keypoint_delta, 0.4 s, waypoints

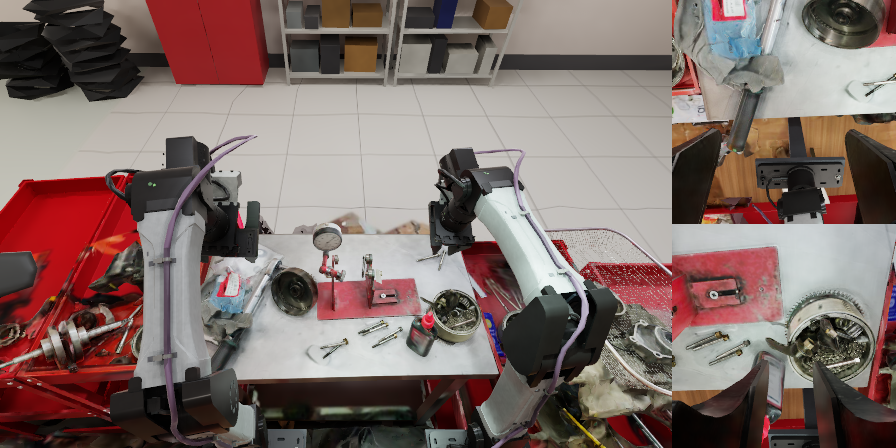R 244 616 459, 1 94 34, 100 1 -5, 31. L -203 519 370, 2 90 44, 100 -1 -2, 87. Camera 829, 0 76 65, 100 0 0

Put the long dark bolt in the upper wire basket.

R398595610506508483513506472
